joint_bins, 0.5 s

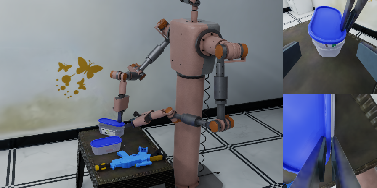R joints 135 -87 -134 -74 30 96 87, 446 -105 84, 14 9 -99, -69 -70 -17, 6. L joints -92 -78 164 -92 48 32 -62, 410 -13 99, 64 -63 -45, -71 -71 -1, 78. Camera 934 1684 941, -32 -88 -34, -94 34 0

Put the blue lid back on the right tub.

127 130 130 133 133 121 120 0 128 128 128 128 128 128 128 255
